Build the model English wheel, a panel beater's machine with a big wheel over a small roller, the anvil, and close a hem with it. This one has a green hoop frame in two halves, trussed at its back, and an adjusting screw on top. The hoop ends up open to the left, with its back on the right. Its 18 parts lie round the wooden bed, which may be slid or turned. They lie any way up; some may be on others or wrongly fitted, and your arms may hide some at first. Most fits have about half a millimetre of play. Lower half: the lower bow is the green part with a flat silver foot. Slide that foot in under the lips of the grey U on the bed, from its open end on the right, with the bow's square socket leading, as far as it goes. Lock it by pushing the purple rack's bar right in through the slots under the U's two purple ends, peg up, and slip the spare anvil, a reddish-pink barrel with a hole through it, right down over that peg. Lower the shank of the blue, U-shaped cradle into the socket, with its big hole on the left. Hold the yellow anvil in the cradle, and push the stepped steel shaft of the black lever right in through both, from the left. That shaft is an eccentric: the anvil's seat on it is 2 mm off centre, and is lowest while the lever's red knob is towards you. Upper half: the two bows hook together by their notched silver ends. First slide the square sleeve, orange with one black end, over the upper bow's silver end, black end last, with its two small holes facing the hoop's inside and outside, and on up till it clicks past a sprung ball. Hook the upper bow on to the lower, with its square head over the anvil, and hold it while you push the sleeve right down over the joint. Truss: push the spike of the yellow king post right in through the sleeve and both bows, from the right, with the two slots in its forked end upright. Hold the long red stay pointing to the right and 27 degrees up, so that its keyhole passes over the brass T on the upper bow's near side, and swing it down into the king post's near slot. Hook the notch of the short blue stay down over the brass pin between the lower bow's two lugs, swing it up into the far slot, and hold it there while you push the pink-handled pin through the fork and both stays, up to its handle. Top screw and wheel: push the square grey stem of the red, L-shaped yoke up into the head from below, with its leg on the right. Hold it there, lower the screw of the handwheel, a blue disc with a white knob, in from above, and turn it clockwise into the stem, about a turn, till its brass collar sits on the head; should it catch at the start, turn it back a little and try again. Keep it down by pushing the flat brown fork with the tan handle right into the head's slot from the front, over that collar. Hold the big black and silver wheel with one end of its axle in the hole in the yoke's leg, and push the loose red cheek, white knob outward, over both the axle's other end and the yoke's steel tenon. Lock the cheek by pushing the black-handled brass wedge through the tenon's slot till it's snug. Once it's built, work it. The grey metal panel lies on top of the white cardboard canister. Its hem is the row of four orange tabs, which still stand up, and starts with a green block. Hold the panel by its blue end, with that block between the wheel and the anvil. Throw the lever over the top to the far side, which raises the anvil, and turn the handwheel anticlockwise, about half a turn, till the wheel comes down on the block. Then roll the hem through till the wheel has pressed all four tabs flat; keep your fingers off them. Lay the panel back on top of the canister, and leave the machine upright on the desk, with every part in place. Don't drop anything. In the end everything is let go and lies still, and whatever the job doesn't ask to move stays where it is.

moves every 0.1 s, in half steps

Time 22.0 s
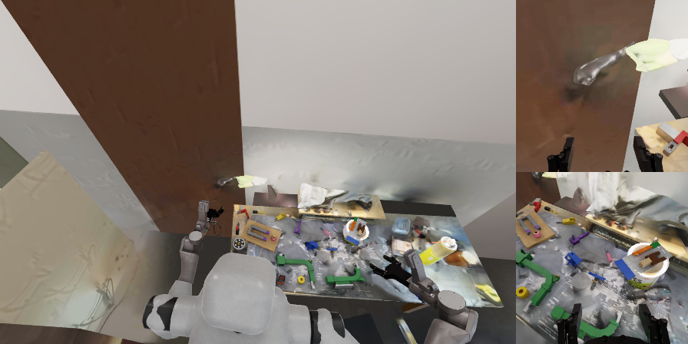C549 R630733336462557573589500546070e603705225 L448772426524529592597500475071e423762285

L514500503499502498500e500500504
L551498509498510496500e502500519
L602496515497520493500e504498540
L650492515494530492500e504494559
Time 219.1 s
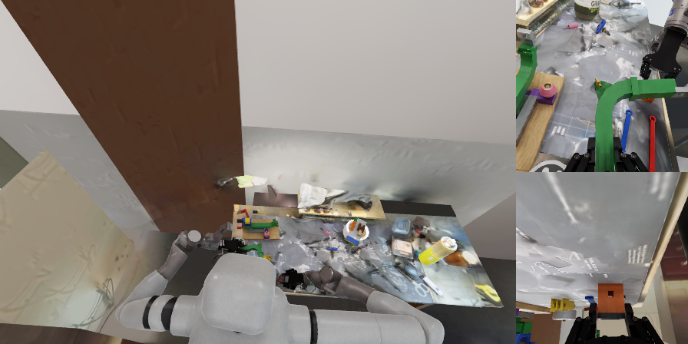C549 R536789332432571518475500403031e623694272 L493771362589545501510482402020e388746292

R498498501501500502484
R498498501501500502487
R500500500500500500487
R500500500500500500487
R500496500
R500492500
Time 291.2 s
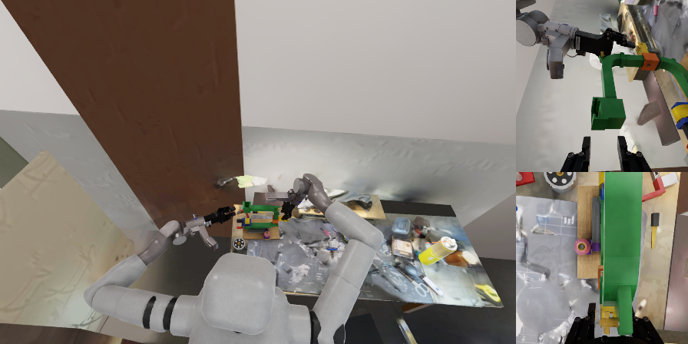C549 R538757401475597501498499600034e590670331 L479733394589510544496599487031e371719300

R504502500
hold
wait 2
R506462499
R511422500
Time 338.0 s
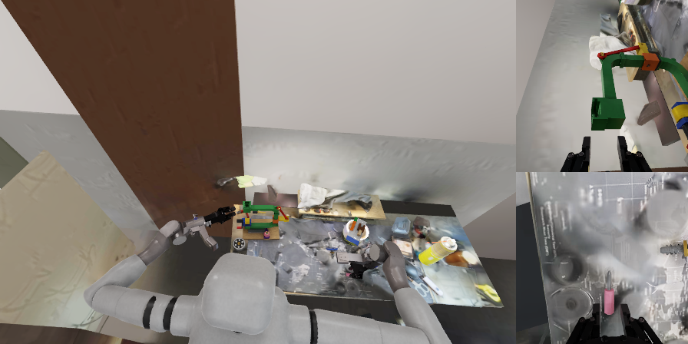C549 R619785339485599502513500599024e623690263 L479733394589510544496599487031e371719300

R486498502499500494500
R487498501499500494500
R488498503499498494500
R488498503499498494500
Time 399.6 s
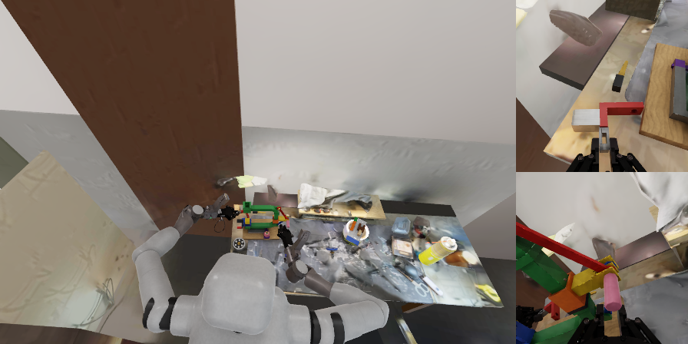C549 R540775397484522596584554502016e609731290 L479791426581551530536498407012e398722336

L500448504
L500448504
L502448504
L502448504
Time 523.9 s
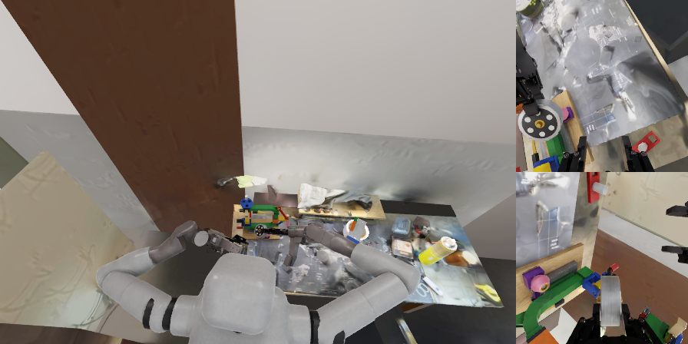C549 R514754377424557531436425482024e616684304 L492753355564576507459542419040e376716315

L497502488515522526495
L496504486514522527500
L496508486514522527495
L497510488514520527500e524458551
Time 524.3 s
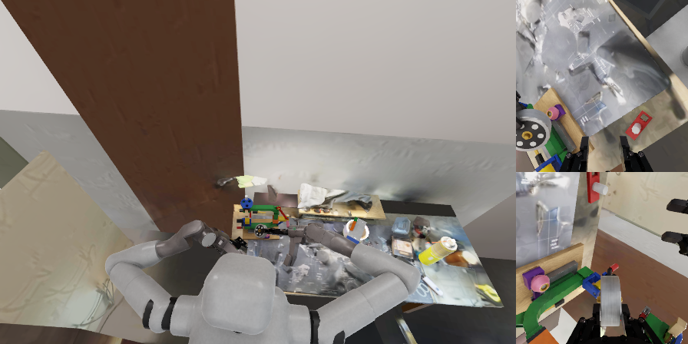C549 R514754377424557531436425482024e616684304 L490755353549587506440539430035e381714324

L496514486514520527500e525450553
L492518491515522530500
L491522489514522529500
L492524491514522529500
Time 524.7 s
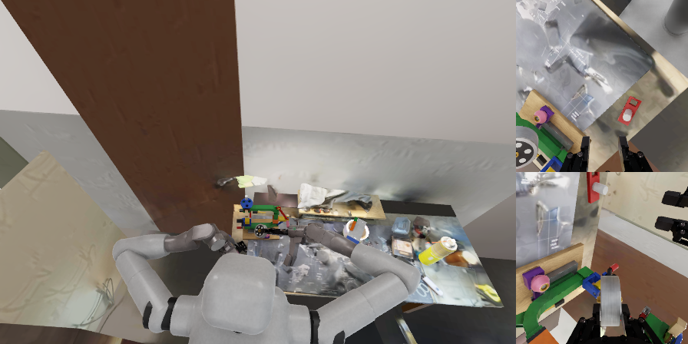C549 R514754377424557531436425482024e616684304 L488759351531595510423531444034e387706334

L492530491513522529500e537448545
L491532493513522529500e542436547
L487540499514520529500
L486546502514520529500
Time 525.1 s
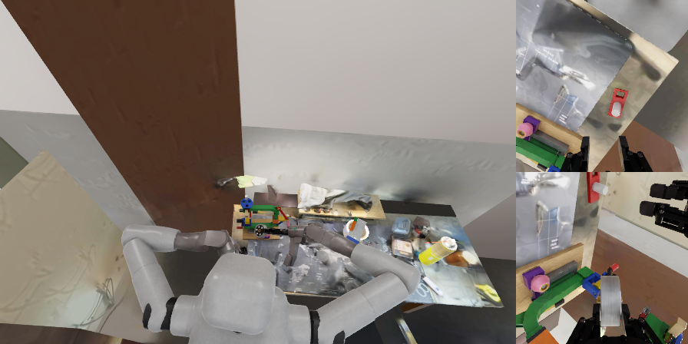C549 R514754377424557531436425482024e616684304 L486766350514598515411519458034e395697342

L487550499512518528500e558454538
L489546505510516524500e555456533
L490538507509514520500
L493522505505508513500
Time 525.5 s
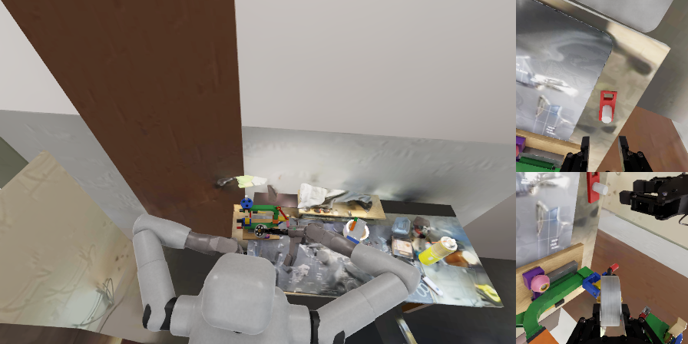C549 R514754377424557531436425482024e616684304 L485775350501598521405507469034e405691348

L497518503503504507500
L496520506505504507500e531460511
L495520504503504507500e535452511
L492514512506504508500
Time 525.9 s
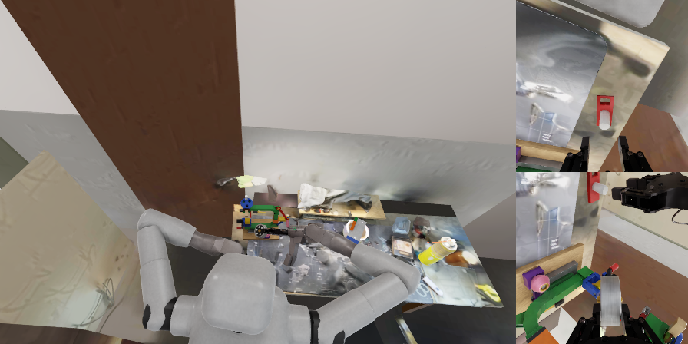C549 R514754377424557531436425482024e616684304 L484778351497597523404504471034e410686350

L497514508505504507500
L498514505502504506500e529470507
L497514503502504506500e533462506
L494508511506502504500
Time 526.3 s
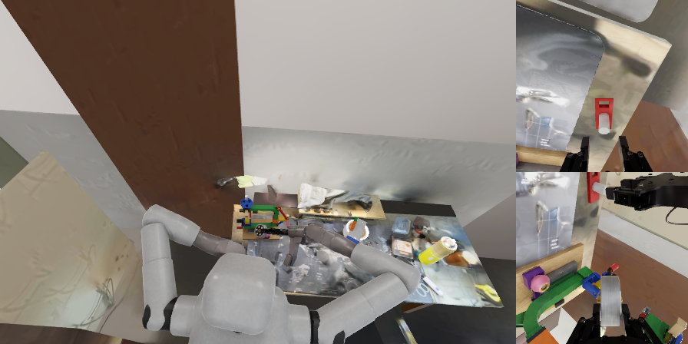C549 R514754377424557531436425482024e616684304 L484781351495597524404501474034e415681351

L495504504
Le509486501
Le509486501
hold
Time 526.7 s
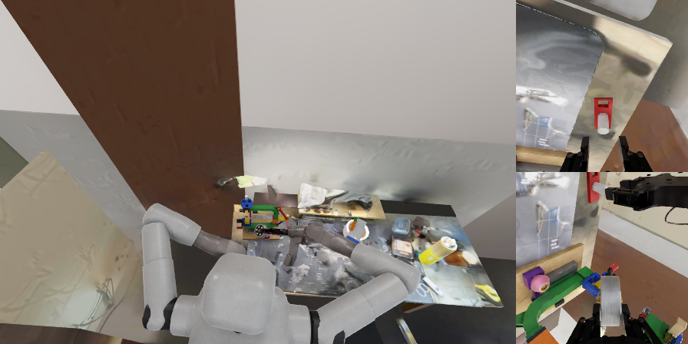C549 R514754377424557531436425482024e616684304 L484782352494597525404501474034e416680351

hold
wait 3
L501514502499502503500
L501528506
L499534507
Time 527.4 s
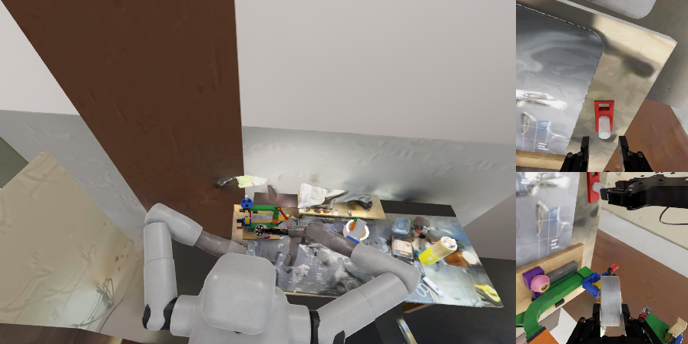C549 R514754377424557531436425482024e616684304 L484785353494597525403500475034e418680352

L496534506e524494505
L496536506e526492504
L494532516
L495520509501500502489
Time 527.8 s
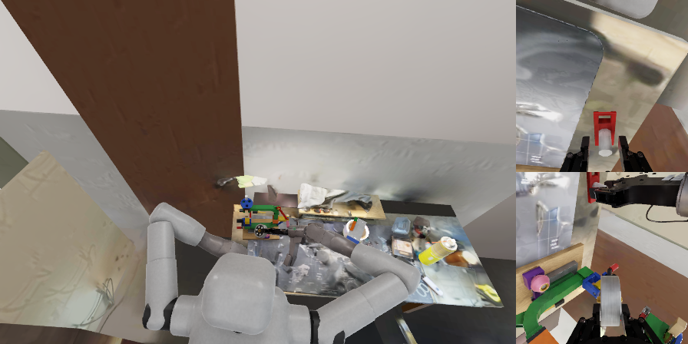C549 R514754377424557531436425482024e616684304 L483791354493597525403500475032e421681352

L498510501499500503489
L500504500500500500485
L500506500500500500490
L500504500500500500484
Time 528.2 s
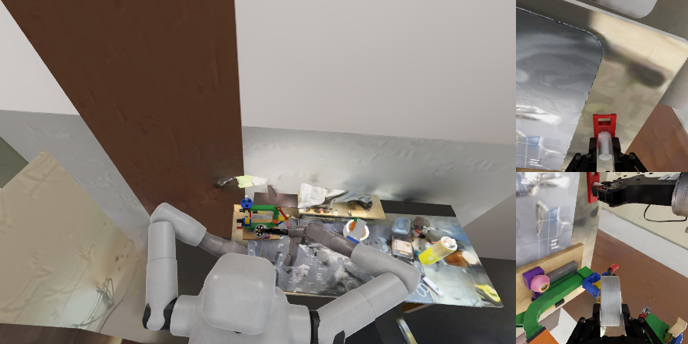C549 R514754377424557531436425482024e616684304 L483792354493597525403500475016e421681353

L500502500500500500489
L500502500500500500491
L500502500500500500492
L500502500500500500492
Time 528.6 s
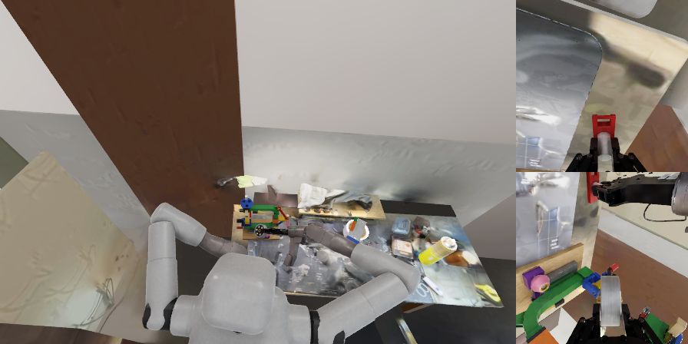C549 R514754377424557531436425482024e616684304 L483792354493596525403500475014e421681353

L500498500
L500494500
L498476501
L500460500
L503452503
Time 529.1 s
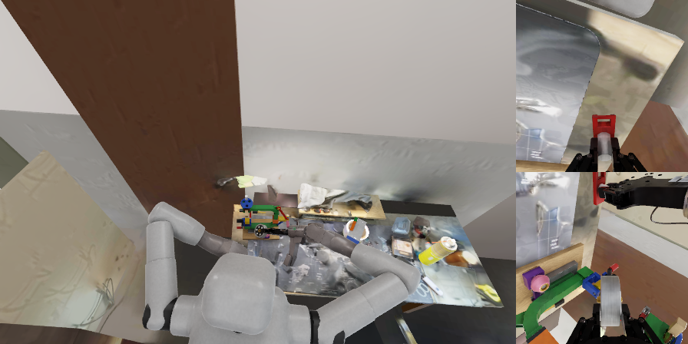C549 R514754377424557531436425482024e616684304 L483787354493597525403499475014e420678352

L503452503e495454489
L502452504e497450488
L502452506
L501452502
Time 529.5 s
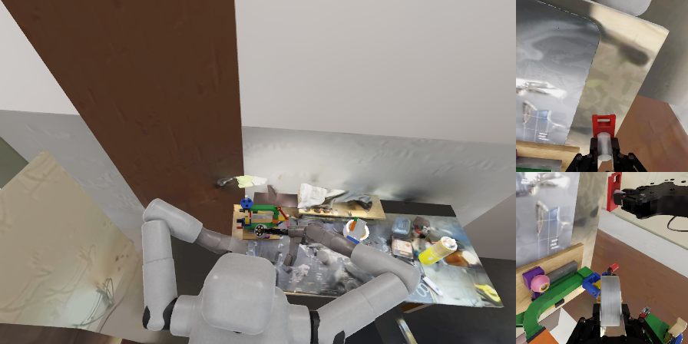C549 R514754377424557531436425482024e616684304 L483778354493597525403499475014e419670350

L501452502
L503470503e498470490
L503488503e504480494
L499496503
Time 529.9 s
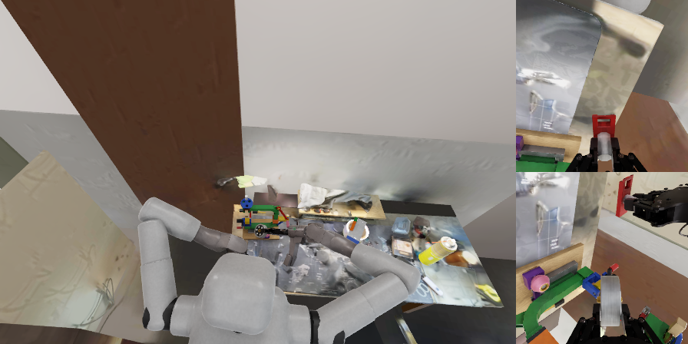C549 R514754377424557531436425482024e616684304 L483774354493596525403500475014e418666348

hold
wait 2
L504500498497500499490e496504500
L510500498493500494490e480516500
L518498501487500486490e458532498
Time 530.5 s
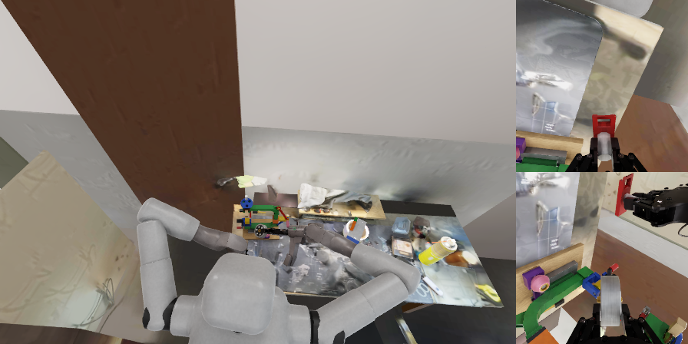C549 R514754377424557531436425482024e616684304 L484773354496597522403501476014e415668348

L519496509483500481490e437548494
L514496518481498476490e423564487
L501498528480496474490e412574477
L480500539481494476490e406580462
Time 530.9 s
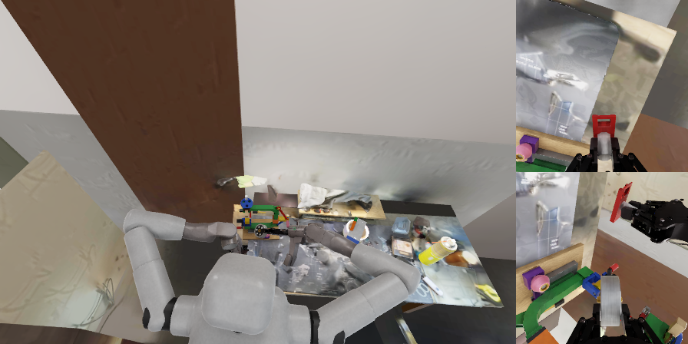C549 R514754377424557531436425482024e616684304 L486773358512599509404514476014e399680343

L449504550484490477490e402580444
L415514556485488480490e399574426
L377524554488486488490e405564410
L346532546491484495490e413552398
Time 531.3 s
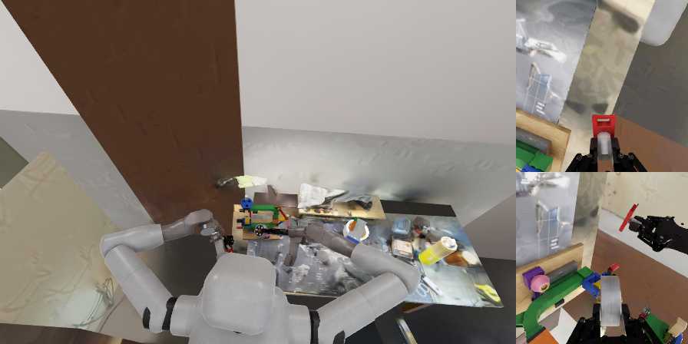C549 R514754377424557531436425482024e616684304 L467776368524597501408523469014e380694329

L317538530492484501490e422536388
L300540509492486508490e434518385
L293536488492486512490e446502388
L298526471494488516490e458490396
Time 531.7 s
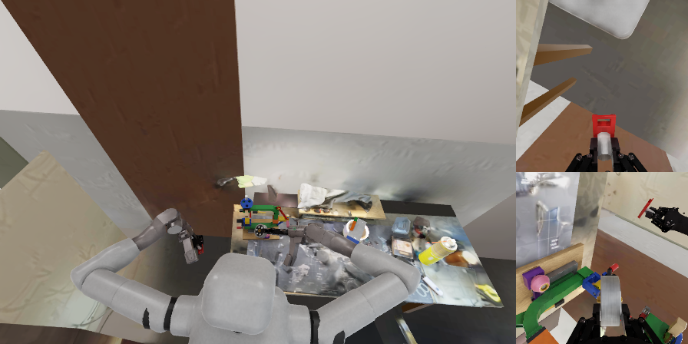C549 R514754377424557531436425482024e616684304 L428783368518598498409516462014e368697307

L314516462493490518490e471482410
L346508459492492517490e481480430
L383502465495494513490e489482448
L427500477497496508490e493488468
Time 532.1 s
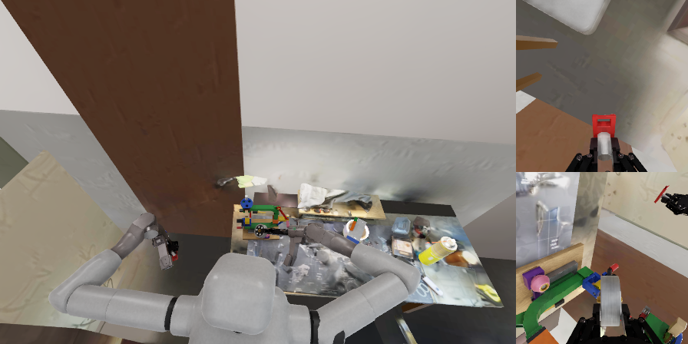C549 R514754377424557531436425482024e616684304 L400784361508599494409505458014e364694294

L470500491e499496487
L493500499
hold
hold
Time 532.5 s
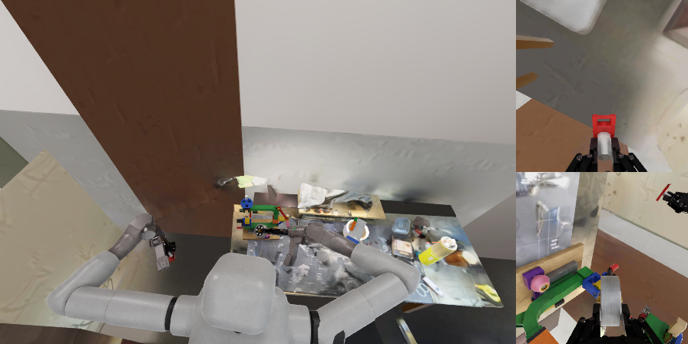C549 R514754377424557531436425482024e616684305 L398784360508600494410504457014e363693293

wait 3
R493500499499500503490e497502503
R474500496495498509490e493506514
R448500490490498517490e486514528
R427498486485498526490e480526539
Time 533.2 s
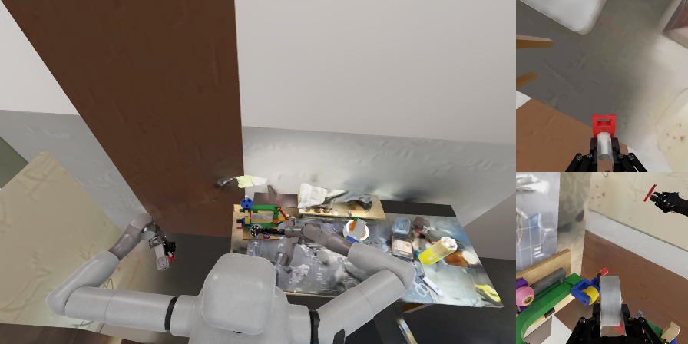C549 R507753376419551528444419485024e614686308 L398784360508600494410504457015e363693293

R404496478479496533490e473538549
R387492479474498541490e463552557
R374484475469500550490e455568558
R371478477465502556490e447584555
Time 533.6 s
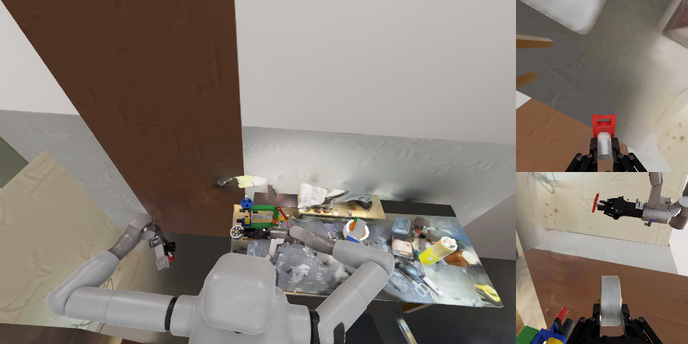C549 R483748372406526520474404502024e606697319 L398784360508600494410504457015e363693293

R370470481459508561490e438600548
R377466492454514565490e430612534
R390464501451518569490e422622520
R409472515448524566490e418626500
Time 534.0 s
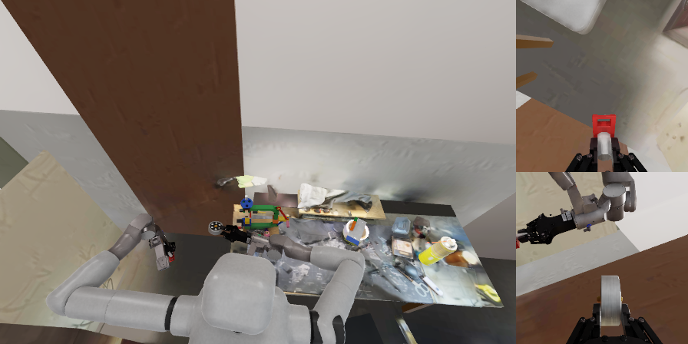C549 R460739373406487530523408533024e592719325 L398784360508600494410504457015e363693293

R431486527442532564490e413626480
R453502537440536563490e411622464
R472526540439538556490e411614449
R489550540438540548490e414600437
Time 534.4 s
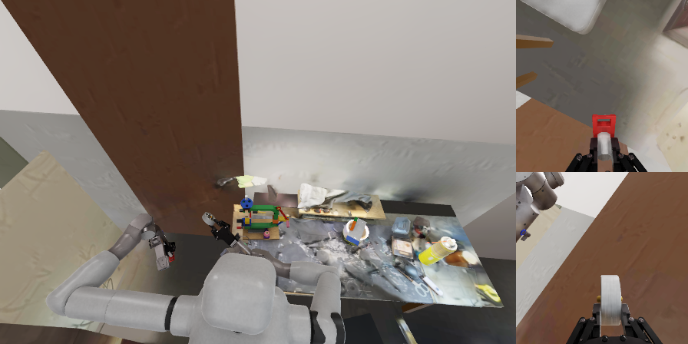C549 R453740383429471564568447551024e574741318 L398784360508600494410504457015e363693293

R501570532437540542490e418584430
R507582521443538535490e425568430
R508584509449532528490e435554434
R509578501457526521490e447538442
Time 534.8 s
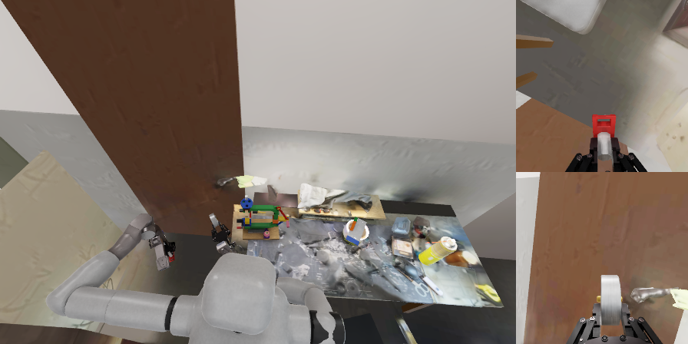C549 R455755388454487588589484544024e561754306 L398784360508600494410504457015e363693293

R509562496469520513490e461526456
R504538494482512508490e477514473
R500516496493504503490e490506487
R497502497
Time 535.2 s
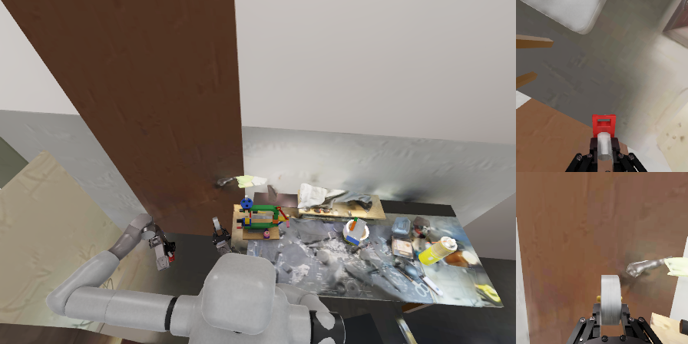C549 R456762387461495592592494538024e556757301 L398784360508600494410504457015e363693293

hold
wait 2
R513496505499504503490e503500501
R550488520497518503490e512496508
R594476536495532504490e523490518
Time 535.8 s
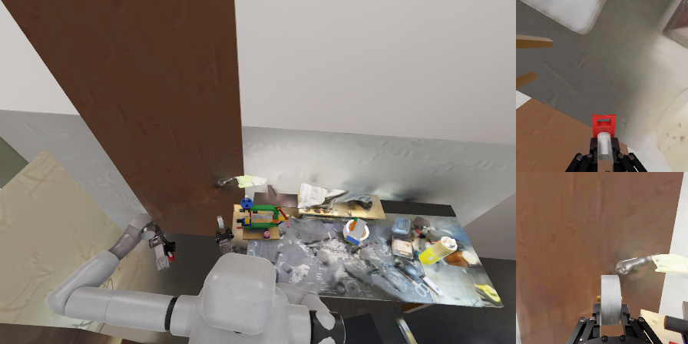C549 R463761390471497596596496529024e558757301 L398784360508600494410504457015e363693293

R615468540495538504490e532486523
R620466532494540502490e533484525
R602470520494534502490e527484523
R563476510498520501490e520488516
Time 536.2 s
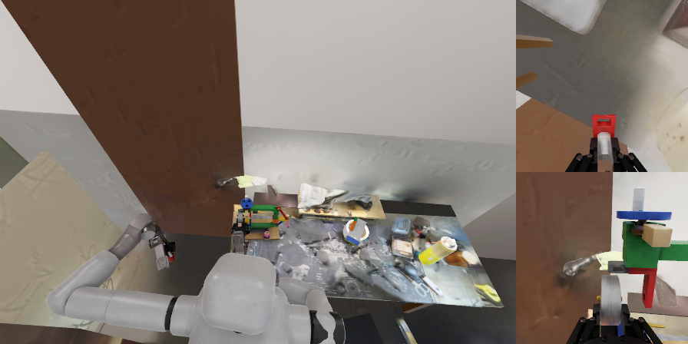C549 R486756396497501600600498503024e563754305 L398784360508600494410504457015e363693293

R523488503500506500490e509496507
R504496498
hold
hold
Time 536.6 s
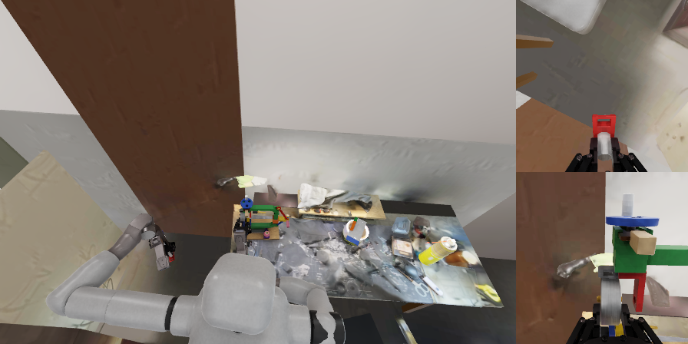C549 R488755396498501600600498502024e564754305 L398784360508600494410504457015e363693293

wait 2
R502502499
R504502498
R506502499e496516471
R506502499e494520461
R513506499
